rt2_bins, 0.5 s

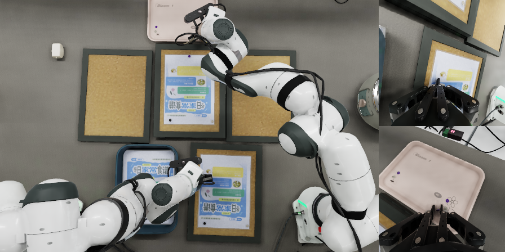R 725 -47 18, 33 20 -92, 49 -87 -1, 20. L 111 -67 26, 8 -42 -90, 17 -89 43, 0. Camera 209 -1 1267, 9 0 -100, 0 -100 0

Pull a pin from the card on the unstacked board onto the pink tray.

0 124 123 125 124 128 125 181 128 128 128 128 128 128 255
